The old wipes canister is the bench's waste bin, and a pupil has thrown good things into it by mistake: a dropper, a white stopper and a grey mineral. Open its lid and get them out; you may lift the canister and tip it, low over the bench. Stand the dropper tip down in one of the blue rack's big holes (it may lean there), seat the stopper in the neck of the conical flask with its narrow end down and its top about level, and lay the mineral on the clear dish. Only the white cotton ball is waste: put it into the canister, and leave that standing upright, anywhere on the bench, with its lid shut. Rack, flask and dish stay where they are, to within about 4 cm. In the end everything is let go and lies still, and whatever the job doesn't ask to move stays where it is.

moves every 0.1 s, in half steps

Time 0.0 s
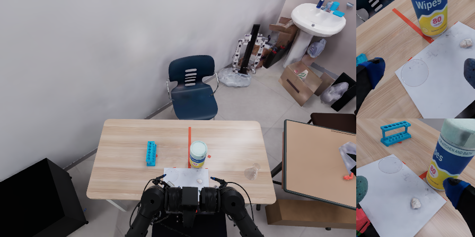C556 R530788336433525570569487571092e578742261 L485788341546541579576528442093e445743259

R502508528498500502500 L516502525502504491460
R505516558497500505500 L534502550506508480460
R507516556 L530500549508508482460
R506516554500498502500 L529504547506508482460
R506522562497498505500 L537506555505508476460
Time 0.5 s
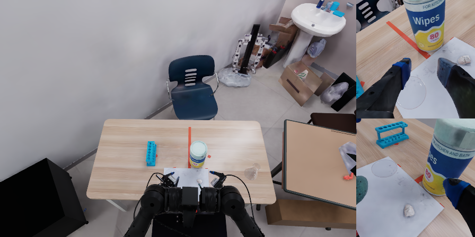C556 R530791348431524568568490573092e578751268 L492789351556531577575520437022e446754266

R509516555 L530502549506506480470
R509518555499500504500 L530502549506506482488
R507520564497498507500 L537504555505510478500
R509516557e513524555 L531500546506508480500
R506516554499502504500e514518554 L527502545506506482500
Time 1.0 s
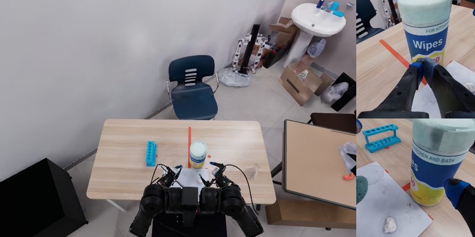C556 R531794361429522567567494574092e579760280 L499790364565518574574511433000e449765278

R506522552497498503500 L533504546506508480500
R509516555 L530502549506506480500
R506510534 L516502527501504487500
R501508524497502503500e509502531 L515502519500504492500
R500510525497500505500e512500534 L517500521502504489500
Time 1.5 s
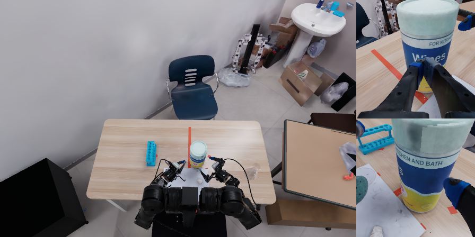C556 R532797370427522565566497575092e580763289 L504791372570509571571505430000e453771288

R506512527 L518498523504502489500
R506510525 L514500517502502491500
R504506519498502502500 L513500513502504491500e496504526
R502504516e509498522 L511500514503504493500e493502524
R500504516e510496524 L509502512501502496500
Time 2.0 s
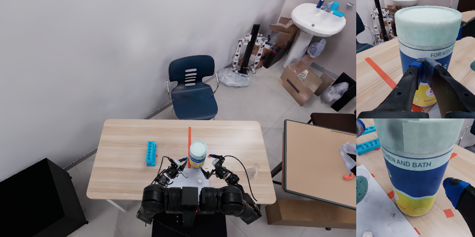C556 R532799375427522565566498575092e581764295 L507791376572503569569501428000e454772294

R504506516498500500500 L507500513501500494500
R506504517 L509500510501502494500
R505504511 L506498507
R501502506 L503498503
L504498499
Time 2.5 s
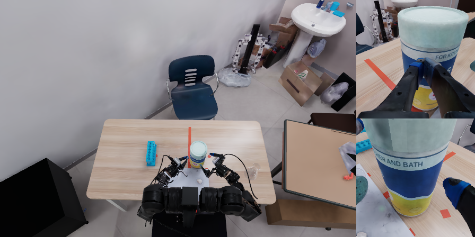C556 R533800377427522565566498575092e581764298 L508791378572501569569501428000e455773296

L504498499
L504496499
L504496499
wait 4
R485504514 L508500508
R467508528500500502500 L519500518
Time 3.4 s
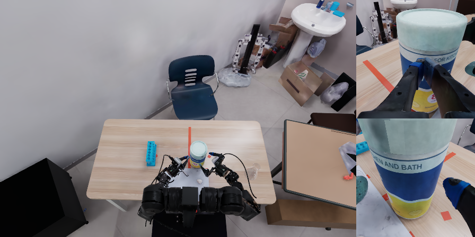C556 R532800379427522565567498575092e581764298 L509791378573500569569500427000e455773297

R467508528 L521502522
R478508521 L519504518
R492506512e504498518 L513506513
R495504503e511492514 L512504509
R494504491 L512496506498502498500
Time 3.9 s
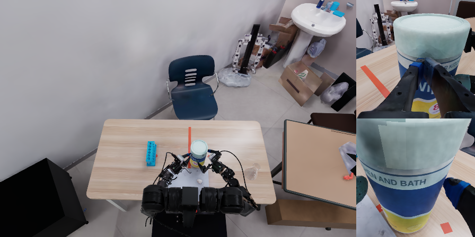C556 R528801384429521567569498573092e578766304 L513790383572498569569499428000e458774301

R493504489 L511484504495504497500
R491504490498494500500 L515472505493506495500e492498510
R490502490498494500500 L524460505492508494500e492498512
R490502490498494502500 L535444502493512489500
R488500491498494502500 L541434501491514486500
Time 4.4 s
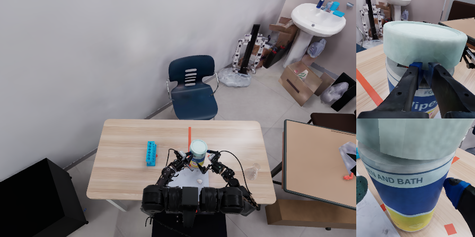C556 R527801383426521564566499575092e579766304 L518784383576503565565488425000e458774304

R503500503 L542432511490512484500
R505500505e510494506 L542432521490512484500e508498545
R505500505e510492508 L544436531488512484500e507496558
L546444532489514486500
L549458536487514487500
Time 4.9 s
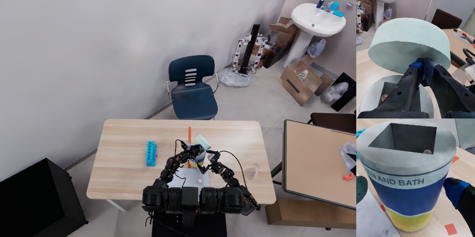C556 R527801383427521565566499575092e579765305 L529772389583502556554469421000e462773314

L552468537487512487500
L556482538485512489500e522480567
L558494538483512489500e520472571
L532502525491508498500
L508504508
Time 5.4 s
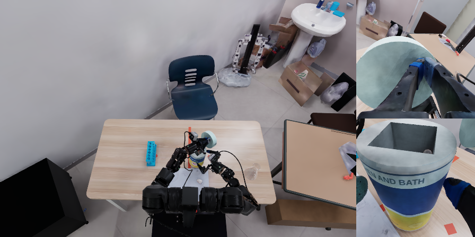C556 R527801383427521565566499575092e580765304 L540768397588499548543457421000e468770327

R524488486500504502500 L493498497
R549476472499506504500 L486492493
R557476472499508504500 L484488491
R552464502500516508500 L481492490
R540458524499520513500e519482494 L480492492e467498497
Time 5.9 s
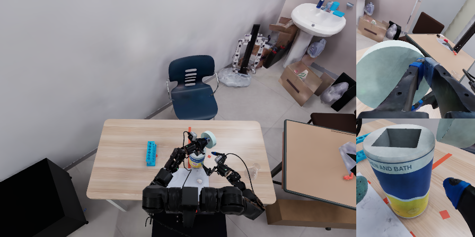C556 R536796380430518569571506570092e586760300 L538765395588499547542456421000e466770326

R537458528499518513500e516484500 L482492492e467496499
R524478517499510506500 L488498494
R518480516501510504500 L493492495
R522478517499512506500 L491496496
R523476519501512506500 L491498496
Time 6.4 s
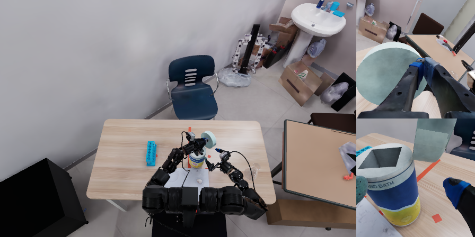C556 R541790384435514575576512564092e588758299 L536762394588499547542457420000e462769326

R520482514501510504500 L491500498
R517486511498508502500 L491502498
R517486511498508502500 L489502498
R517486512500508502500 L489502498
R517488511500508502500 L489502498
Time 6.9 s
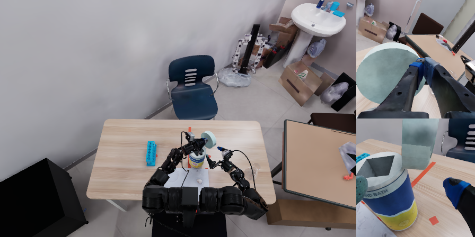C556 R543787386438513578579516560092e588758299 L535761393588499547542457420000e461770325

R517488511500508502500 L491502498
R512492508 L494502499
R509496504 L494504501
R507498505 L494504501
R507496505 L494506501
R507496505 L494506501
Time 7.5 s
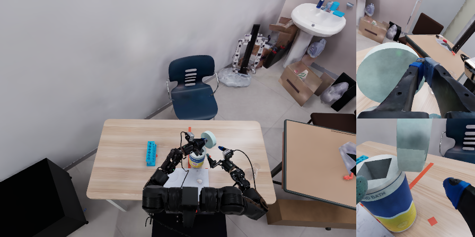C556 R544786387440513579579516558092e588758299 L534761393588499547542457420000e460770325

R507496505 L496504501
R505498503
hold
hold
hold
R502500500500500500464 L492516475502506508540
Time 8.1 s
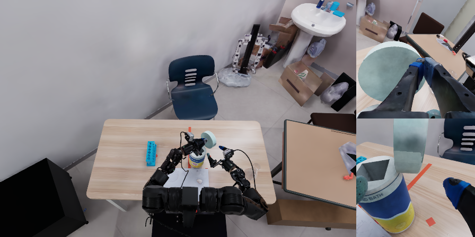C556 R545786387440512579580516558086e588758299 L534762392588500547543457420006e459770324

R500500500500500500464 L484532450506512517540
R500500500500500500478 L482540440506516519539
R487504515500498500495 L487538435504518519519
R475508532 L485540436505518521507
R468506538 L487536442506518519500
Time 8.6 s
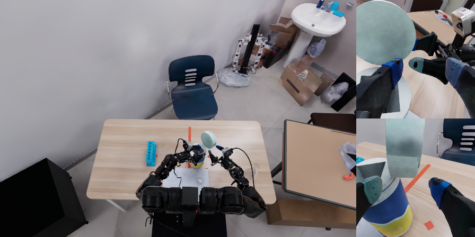C556 R543786391441513580580516557057e586760302 L529771379592514537539468414050e450769318

R469506534 L487542443507518521500
R473506533 L487548443507518523500
R476504530 L491544451504516519500
R474506531 L492546455504518519500
R473506533 L489554453507520521500e472482504
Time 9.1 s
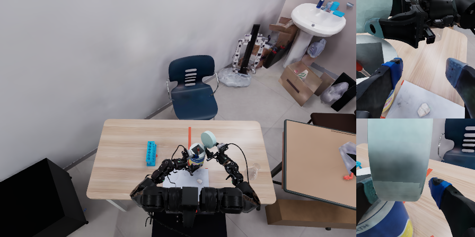C556 R537788398441513579580516557057e581763308 L525783367592530525531480407051e444767314

R475504526 L489548461504516518500e473482508
R485502516 L491552469504516519500
R493502506 L491556471509518522500
R494502501 L492554473504516519500
R494500501 L493554479504516518500
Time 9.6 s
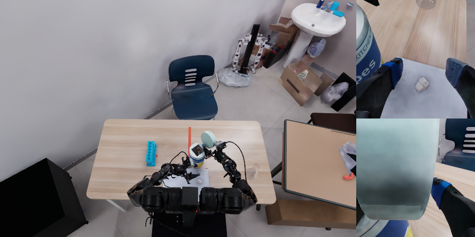C556 R536788401441512580580516557057e579764311 L523797358588545514520490403051e441765315

R494500501 L494564481507518523500e498490527
R494500501 L494558483504514519500e497488530
R496500501 L496558491506514519500
L493566495507514521500
L498562492504516519500
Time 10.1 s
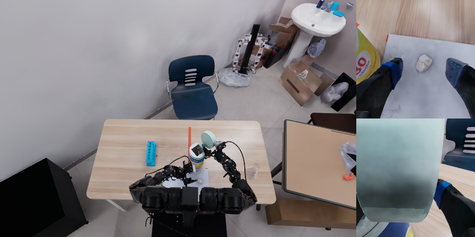C556 R535788401440513579580516558057e579764311 L521811355581559506510497401051e442764320

L501534496502510510500
L502526502502506508500e508494525
L502530500502508510500e510494526
L500530500504508509500
L500524502504506507500
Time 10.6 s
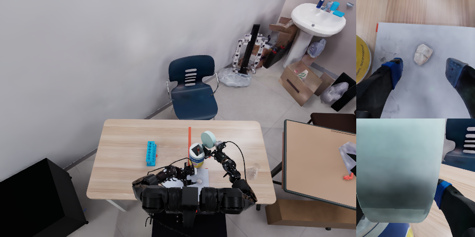C556 R535788401440513579580516558057e579764311 L521820354575567501502499400051e445764324

L502520500501506506500
L504516501503506503500
L502514502503506503500
L502514500501504506500
L502514502501504506500
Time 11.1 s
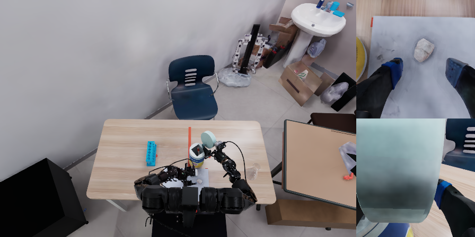C556 R535788401440513579580516558057e579764311 L521824354572569500500501400051e447765325

L502512500
L500506502
hold
L504498501
L504498501
L504498501
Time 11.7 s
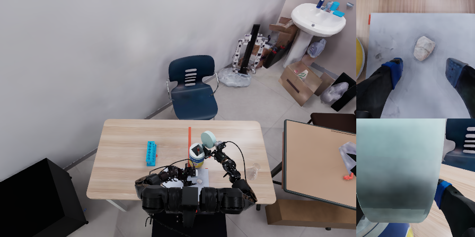C556 R535788401440513579580516558057e579764311 L521825354571570500499501400051e448765325

hold
hold
hold
R500500500500498500460 L512512499
R500500500500498500460 L522522499
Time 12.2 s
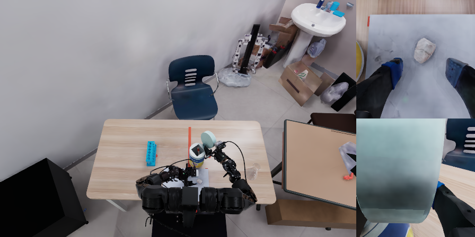C556 R535788401440513579580516558038e579764311 L523827354571570499498501400051e449766326

R500500500500500500460 L522522497
R502500500500500500468 L515518501
R502500500500500500468 L511516502
R502500500500500500468 L510514500
L508512500
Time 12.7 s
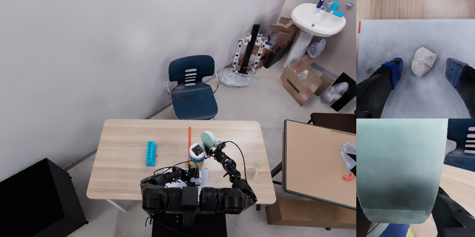C556 R535788401440513579579516559033e579764311 L527831353571570499498501400051e454767327

L509512502
L511512502
L509510502
L505506503
Le506506492
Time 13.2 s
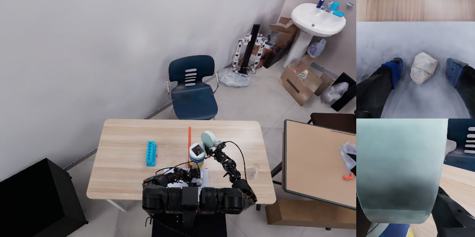C556 R535788401440513579579516559033e579764311 L529833353571571499497501400051e457768327

Le502504491
hold
L499502494
L499502494
hold
